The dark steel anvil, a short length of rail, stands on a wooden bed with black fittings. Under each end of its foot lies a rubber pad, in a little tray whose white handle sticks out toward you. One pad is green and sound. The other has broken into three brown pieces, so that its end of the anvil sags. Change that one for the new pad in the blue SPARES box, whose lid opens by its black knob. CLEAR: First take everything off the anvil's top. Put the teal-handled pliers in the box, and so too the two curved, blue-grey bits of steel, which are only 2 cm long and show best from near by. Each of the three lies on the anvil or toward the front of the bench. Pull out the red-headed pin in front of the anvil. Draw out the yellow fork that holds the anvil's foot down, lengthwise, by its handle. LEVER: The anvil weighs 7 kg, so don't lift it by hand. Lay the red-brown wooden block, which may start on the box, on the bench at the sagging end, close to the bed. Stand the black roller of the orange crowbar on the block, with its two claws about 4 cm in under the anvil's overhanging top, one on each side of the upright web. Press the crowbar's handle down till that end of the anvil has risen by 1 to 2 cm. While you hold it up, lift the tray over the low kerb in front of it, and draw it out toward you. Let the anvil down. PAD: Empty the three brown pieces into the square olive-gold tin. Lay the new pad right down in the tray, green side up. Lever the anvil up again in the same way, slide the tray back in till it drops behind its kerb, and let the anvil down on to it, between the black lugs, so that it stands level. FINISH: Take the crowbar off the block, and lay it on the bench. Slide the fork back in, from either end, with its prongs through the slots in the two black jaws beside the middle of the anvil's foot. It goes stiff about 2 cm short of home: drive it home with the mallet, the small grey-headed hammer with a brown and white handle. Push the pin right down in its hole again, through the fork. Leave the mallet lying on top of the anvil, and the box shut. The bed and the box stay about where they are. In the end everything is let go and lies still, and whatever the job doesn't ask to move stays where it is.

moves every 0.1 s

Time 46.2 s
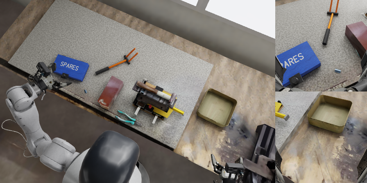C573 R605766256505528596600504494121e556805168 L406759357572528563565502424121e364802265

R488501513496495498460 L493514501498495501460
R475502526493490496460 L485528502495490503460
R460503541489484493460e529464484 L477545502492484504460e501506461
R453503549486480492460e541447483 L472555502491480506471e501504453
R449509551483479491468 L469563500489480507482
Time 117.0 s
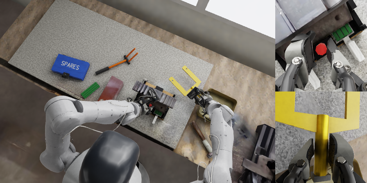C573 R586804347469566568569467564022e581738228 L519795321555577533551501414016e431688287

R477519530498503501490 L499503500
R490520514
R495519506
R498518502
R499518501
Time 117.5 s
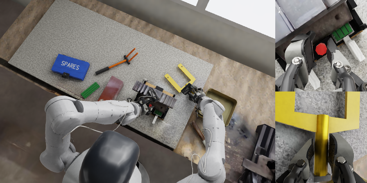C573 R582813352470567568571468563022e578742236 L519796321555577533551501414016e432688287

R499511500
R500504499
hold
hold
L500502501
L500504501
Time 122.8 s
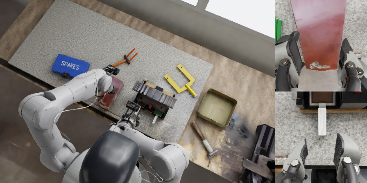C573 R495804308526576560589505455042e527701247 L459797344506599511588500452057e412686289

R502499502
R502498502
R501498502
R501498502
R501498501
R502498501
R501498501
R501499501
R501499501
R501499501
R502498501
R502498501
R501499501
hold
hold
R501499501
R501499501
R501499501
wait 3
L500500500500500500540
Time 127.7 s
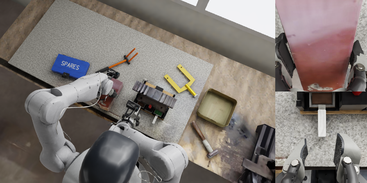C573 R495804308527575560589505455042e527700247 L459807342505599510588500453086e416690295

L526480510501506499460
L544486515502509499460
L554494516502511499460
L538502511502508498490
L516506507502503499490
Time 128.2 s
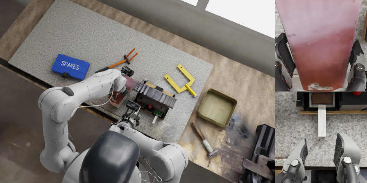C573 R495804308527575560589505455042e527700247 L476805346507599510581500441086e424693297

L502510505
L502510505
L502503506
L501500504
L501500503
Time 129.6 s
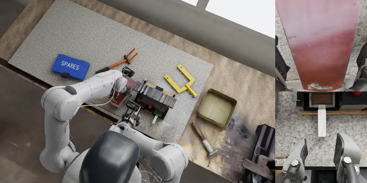C573 R495804308527575560589505455042e527700247 L477808347507599511581500442109e426694299

hold
hold
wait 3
L499486501
L499472501
L500469502
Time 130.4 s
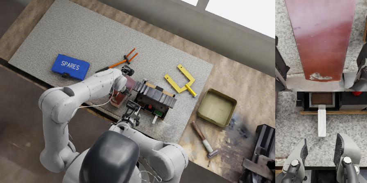C573 R495804308527575560589504455042e527700247 L476802347507599511581501442109e425692296

L502474502
L501486501
L501494501
hold
hold
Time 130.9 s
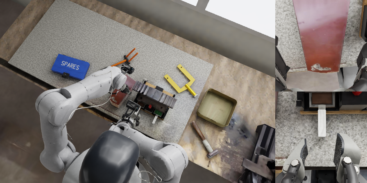C573 R495804308527575560589504455042e527700247 L477797347507599511581501442109e423690295

L490498512500502500460
L480496524501504501460
L467498539503506504460
L461501545504509505462
L459511550507515508474
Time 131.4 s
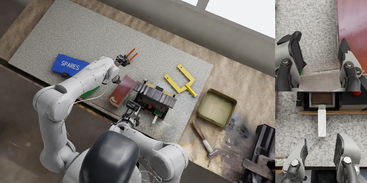C573 R495804308527575560589504455042e527700247 L464796363503599516571509430047e420693298

L460519551509521511488
L467523542508520511500
L472523536507517510500
L481518526505513507500
L486514518503509505500
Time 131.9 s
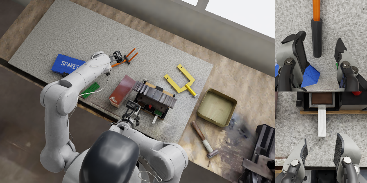C573 R495804308527575560589504455042e527700247 L450806381495596529544528414041e422700305

L494507509501504503500
L498503503
hold
hold
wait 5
L498512503
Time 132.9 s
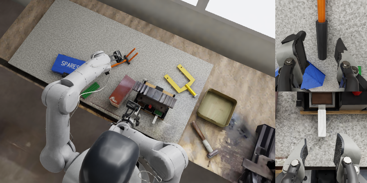C573 R495804308527575560589504455042e527700247 L449807383494595529541529414041e423702307

L496524506500501500500
L494527506
L495522506
L497511504
L498504502
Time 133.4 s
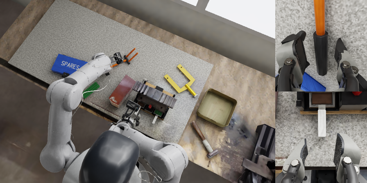C573 R495804308527575560589504455042e527700247 L448816385494595529540529413041e424707310

L498502500
L498502500
L498502500
L498502500
L498502500
L498502500
L498502500500500500460
L498502499500500500460
L498500500500500500473
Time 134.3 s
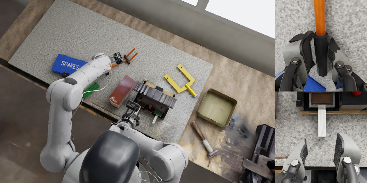C573 R495804308527575560589504455042e527700247 L448817385494595529541529413020e424706310

L498500500500500500481
L498500500500500500481
L499500500500500500481
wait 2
L498485500
L498471500
L499459500501504502490
L499456497501509505490
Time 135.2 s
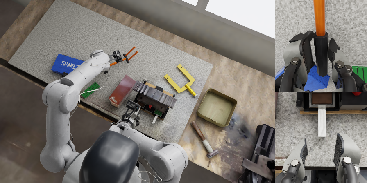C573 R495804308527575560589504455042e527700247 L447806384493596528536529411020e423701306

L497458493502518510490
L496460490502525513490
L496464488501526514490
L496465489501525513490
L497468489501526514490
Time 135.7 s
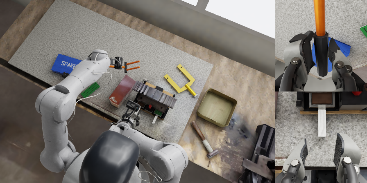C573 R495804308527575560589504455042e527700247 L443789378484593534488532406020e422691296

L498470490501528515490
L500477492501526515490
L501483494501523513490
L502490495501517510490
L502493497501511506490
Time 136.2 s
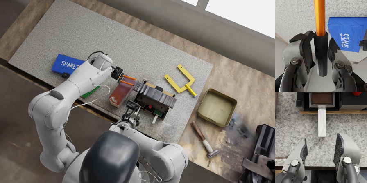C573 R495804308527575560589504455042e527700247 L442780375478588543446525420020e420687290

L501496498500505503490
L501497499
L501498500
L501498501
L501498501
L501498501
L501498501
L501498501
L501498500
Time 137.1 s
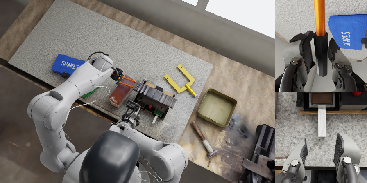C573 R495804308527575560589504455042e527701247 L442780375477587543443524421020e419687290

hold
hold
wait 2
R503507505 L509503496499501500490
R506514511 L517507492498503501490
R507518512 L519507491498502501490
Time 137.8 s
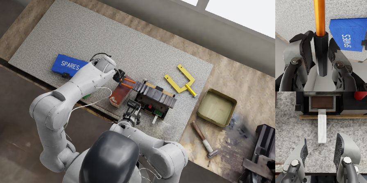C573 R497807311527575561589505455042e527702249 L446781373478588542441523422020e421687289

R506517511 L516504492
R505514509e496506506 L515502493
R504512507e496505505 L516502492500501500490
R503506504 L511505495499501498490
R501503502 L506507497498500496490
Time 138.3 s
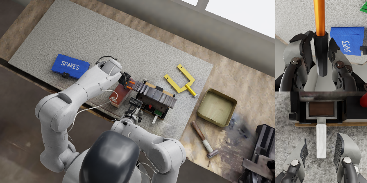C573 R499812315527575560589504455042e526706252 L453782369480589541441523422020e425687288

L500511499497499494490
L497512501497500493490e492502506
L496508501498500496490e496501503
L496503501
hold
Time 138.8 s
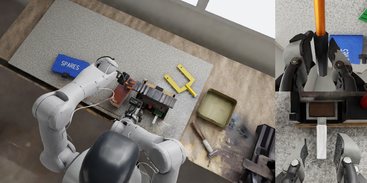C573 R499812315527575560589504455042e526706252 L453785369486591539443525422020e423687290

hold
R500500500500500501460 L498504501498500498490
R500500500500500500460 L497508501497500496490
R501500499500500500471 L496509502497500494490
R500500499500500500486 L497509502497500494490
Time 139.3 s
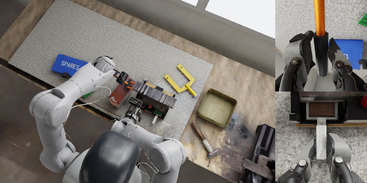C573 R499812315527575560589505455015e526706252 L452788370492593535444525421020e419688292

R500500499500500500486 L497509501497499494490
R500500499500500500486 L497509501497499494490
L496512501496499494490
L496514500496499494490
L496515499496499494490e493505507
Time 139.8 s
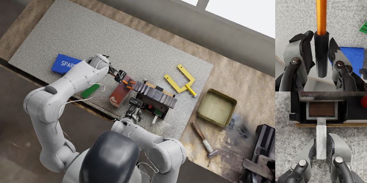C573 R499812315527575560589505455015e526706252 L452790371502595532447528420021e413690296

L495516498495500494490e494505507
L495517497495500495490
L495516496495499496490
L495515495496499497490
L495515495496499497490
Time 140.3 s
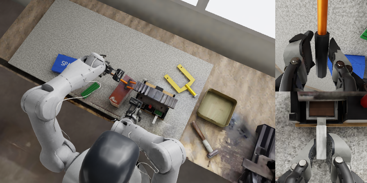C573 R499812315527575560589505455015e526706252 L452793372511595528449530419021e409691298

L496515495496499497490
L496516495495500497490
L496514495496500498490
L496511494497499500490
L496510494e505501501
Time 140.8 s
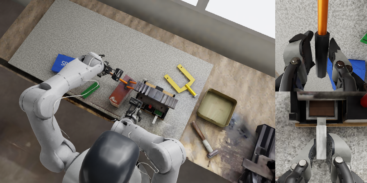C573 R499812315527575560589505455015e526706252 L452795372515595526451530418021e407693299

L496510494
L496510494
L496509494
L496509494
L496509494
L496509494
R500496501498500501490 L496509494
R499492501496500501490 L496509494
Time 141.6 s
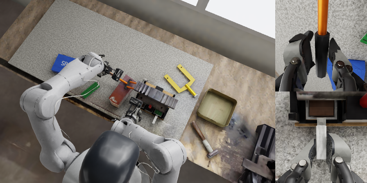C573 R499812315526577558589504455015e527705252 L452795372515595526451530418021e408692299

R497492499497500502490 L496509494
R495494496498500502490 L496509494
R495495492e492490492 L496509494
R493495489499500501490e488488491 L496509494
R493495486 L496509494
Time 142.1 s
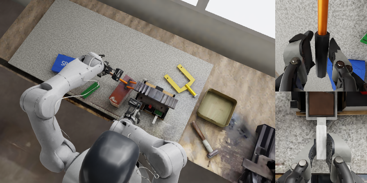C573 R496810310524580555589505454015e526702249 L452795372515595526451530418021e408692299

R492495486499500500490 L496509494
R491495485 L496509494
R491495486500499500490 L496509494
R494496492e500497497 L496509494e500502502
R498497499e507503503 L496509494e500502502
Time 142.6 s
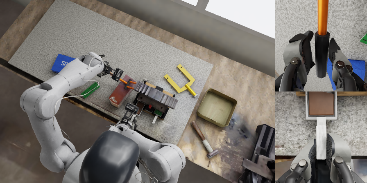C573 R493808303524581553589504454015e524700246 L452795372515595526451530418021e408692299

R500498503e512508506 L496509494e500502502
R496498495499500501490 L496509494
R496498495e508504502 L496509494e500502502
R498497499e511507504 L496509494e500502502
R500499502e513510507 L496509494e500502502
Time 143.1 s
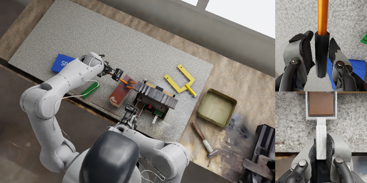C573 R492807301524582553589504455015e529702248 L452795372515595526451530418021e408692299

Re513511507 L496509494e500502502
Re512511507 L496509494e500502502
Re512512507 L496509494e500502502
Re512512507 L496509494e500502502
R495497494499501502490 L496509494
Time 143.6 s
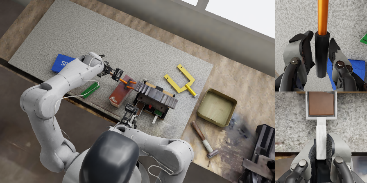C573 R492807301523582552589504454015e535707252 L452795372515595526451530418021e408692299

R495497494e505504502 L496509494e500502502
R498497500e507508504 L496509494e500502502
R500499503e510512506 L496509494e500502502
Re510513506 L496509494e501502502
L496509494
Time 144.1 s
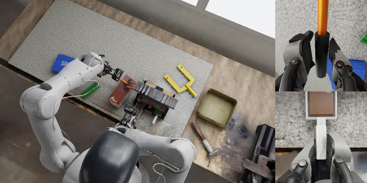C573 R491807299523583551589504454015e538711253 L452795372515595526451530418021e408692299

R500500502 L496509494
R500499503 L496509494
R501499503 L496509494
R501499503 L496509494
R500499503 L496509494
R500499503 L496509494
R500499503 L496509494
R500499503 L496509494
R500499503 L496509494
R500499502 L496509494
L496509494
L496509494
L496509494
R498494496497499501490 L496509494
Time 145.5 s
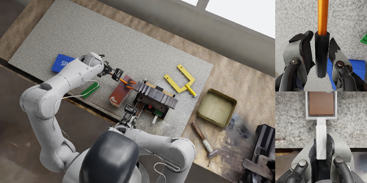C573 R491807299523583551589504454015e539711253 L452795372515595526451530418021e408692299

R496488491494499503490 L496509494
R494483490493500505490e500480484 L496509494
R495482492493501504490e490468477 L496509494
R498480494494501503490 L496509494
R499480495495500502490 L496509494
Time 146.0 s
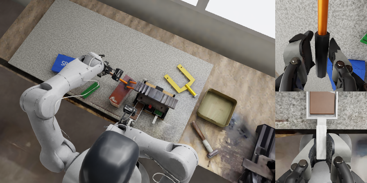C573 R487800293515591538589504454015e537702245 L452795372515595526451530418021e408692299

R499476496496501502490e481468468 L496509494
R500471497498501501490e478467464 L496509494
R502471500 L496509494
R502474501 L496509494
R501485501e488488482 L496509494
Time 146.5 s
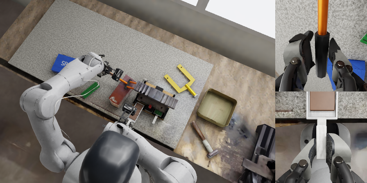C573 R486789291513593534589504454015e531690232 L452795372515595526451530418021e408692299

R502493503e491493490 L496509494
R503498502 L496509494
L496509494
L496509494
L496509494
L496509494
L496509494
L496509494
L496509494
L496509494
R514491496501493502490 L497505494499500503490
R528482491503486505490 L497502493500500506490
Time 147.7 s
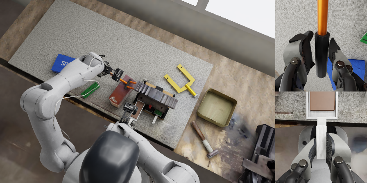C573 R491785291511592538592505461015e535690226 L452795372513595527451530418021e409692299

R543475484503481509490e584515454 L498498493501500508490
R552472480503477510490e580520432 L499496494502500508490
R565480479501480505490e563521426 L501495495502500507490
R573488477498483501490e548524429 L501494495502500507490
R574497477496486497490 L502494495502501507490
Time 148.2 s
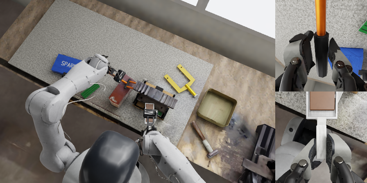C573 R519777283492592538599510496015e565698201 L451791371500595532447527420021e416689294

R570501480497488496490 L503494495502501506490
R568503486497489495490 L504495495502500506490e521496489
R568502491498489495490 L504494495502500507490e523496488
R567501501499489494490 L502498496501500504490
R565502506500490494490
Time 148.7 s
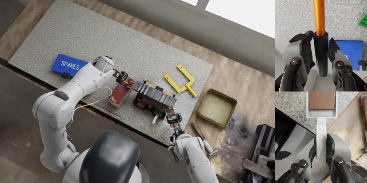C573 R554778279496595532598498520015e574710186 L452788370492593536445525421020e423688290

R565502513501490493490e512517498
R565503517502489493490
R564504522502489493490
R564504523502490492490
R562505523502490491490
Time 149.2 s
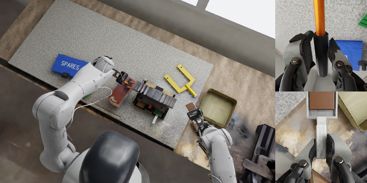C573 R587778289504593536590481540015e578715189 L452788370492593536445526421020e423688290

R558506522502489491490 Le506500497
R559509522503487490490 Le507500497
R562510524503485489490
R566515526504481486490
R570519528505478483490
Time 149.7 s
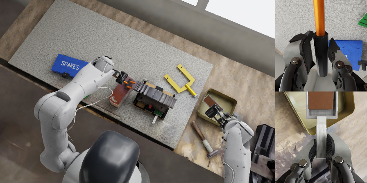C573 R620780303514588546566457562015e582721198 L452788370492593536445526421020e425687289

R559524523504480485490
R551524519503481486490
R535519513502486491490
R524513509502491494490
R510506506501496497490
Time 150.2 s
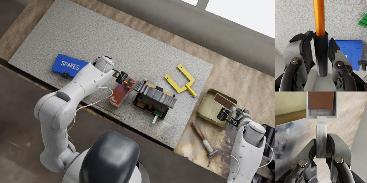C573 R640787311518582555538443573015e585729207 L452788370492593536445525421020e425687289

R502504501e498497505
R498502501e498496503
hold
R499499502
hold
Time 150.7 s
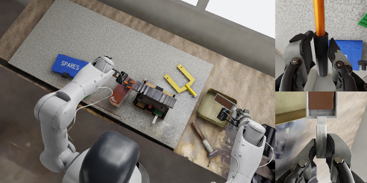C573 R640788311518582554538443573015e585728207 L452788370492593536445525421020e425687289

hold
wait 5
R495502499502500492490 L500500500500500500540
R491503498504500484490 L500500500500500500540
R483505495505499479490 L500499500500500500534
R482505495506499475490 L500499500500500500513
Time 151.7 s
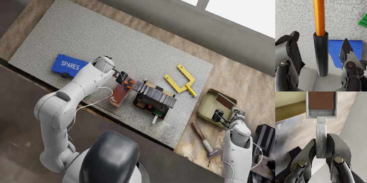C573 R638788311539571559521431569015e586729200 L452788370492593536445526421059e425687289

R479505495506498476490 L501487495
R480505495505499478490 L502474489
R483504495504499480490 L495480486499492495500
R484504496504499481490 L486494483497484490500
R485503496504499481490 L474511482495477487500
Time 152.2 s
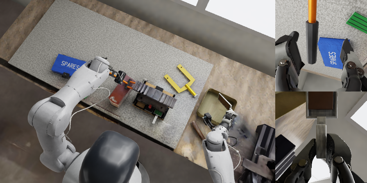C573 R630787309563543565490422562015e587733195 L449783364496595532460528412059e421683283

R485503496503499482490 L471518482495474485500
R487501497502499484490 L467523480494473485500
R488499498502500486490 L468522480494473485500
R490496499502500487490 L468523480494472485500
R490496499502499488490 L469523480494472484500
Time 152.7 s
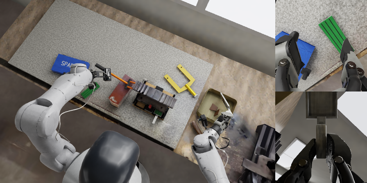C573 R625785308572521566469424557015e587734199 L435793354510597524514523404059e412682281

R491495499502499488490 L469523480494473484500
R491494499502499488490 L470523480494473484500
R492494499502499489490 L472522481494474485500
R493495499502500490490 L474520482495476485500
R495499499501500494490 L481515486496482489500
